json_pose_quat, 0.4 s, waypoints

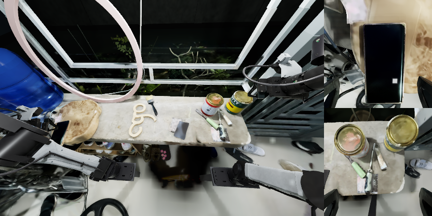R 271 -350 309, 47 -2 -88, -3 -100 1, 98. L 161 673 136, 28 5 -96, 25 -97 2, 98. Camera -25 34 619, 57 5 -82, 5 -100 -3
{"right": {"position": [0.271, -0.350, 0.309], "rotation": [0.009, 0.971, -0.012, 0.240], "gripper": 0.098}, "left": {"position": [0.161, 0.673, 0.136], "rotation": [0.009, -0.982, -0.125, -0.144], "gripper": 0.098}}

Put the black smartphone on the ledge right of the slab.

{"left": {"position": [0.165, 0.668, 0.142], "rotation": [0.005, -0.982, -0.124, -0.145]}}
